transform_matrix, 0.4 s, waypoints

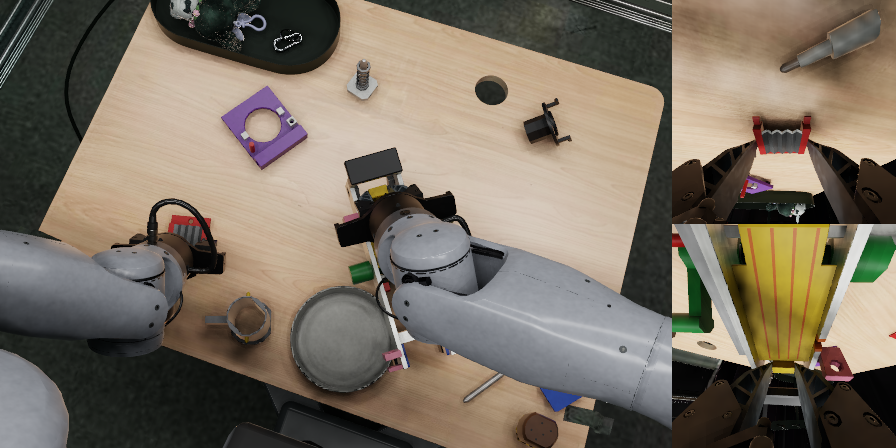R 385 67 105, 53 37 -76, -59 81 -1, 24. L 268 303 18, 49 12 -87, -24 97 0, 55. Camera 93 23 937, 27 9 -96, 33 -95 0
right matrix: -0.612 -0.587 0.531 0.385 -0.451 0.810 0.375 0.067 -0.650 -0.010 -0.760 0.105; gripper: 0.024
left matrix: -0.841 -0.236 0.487 0.268 -0.206 0.972 0.116 0.303 -0.500 -0.003 -0.866 0.018; gripper: 0.055

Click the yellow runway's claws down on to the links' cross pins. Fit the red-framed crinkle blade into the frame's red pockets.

right matrix: -0.612 -0.587 0.531 0.386 -0.451 0.810 0.375 0.066 -0.650 -0.010 -0.760 0.104; gripper: 0.039
left matrix: -0.841 -0.236 0.486 0.268 -0.206 0.972 0.116 0.303 -0.500 -0.003 -0.866 0.017; gripper: 0.015
